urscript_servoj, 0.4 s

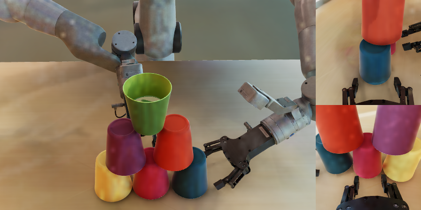R joints 37 33 -79 -98 65 2 -53, 511 -47 33, 88 17 -44, 19 -98 1, 45. L joints -53 31 73 -45 -47 -9 -52, 558 95 26, 30 -85 -44, -94 -33 0, 70. Camera 985 -29 556, -77 2 -64, 3 100 0
servoj([0.6441, 0.5831, -1.3851, -1.7149, 1.1326, 0.0295, -0.9187]) # right
rq_move(93) # right
servoj([-0.9207, 0.5419, 1.2665, -0.7928, -0.8199, -0.1515, -0.9046]) # left
rq_move(1) # left

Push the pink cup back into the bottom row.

servoj([0.6110, 0.6653, -1.3970, -1.8946, 1.1207, 0.0465, -1.0134]) # right
rq_move(1) # right
servoj([-0.9171, 0.6682, 1.2489, -0.9115, -0.8445, -0.1276, -0.9325]) # left
rq_move(0) # left
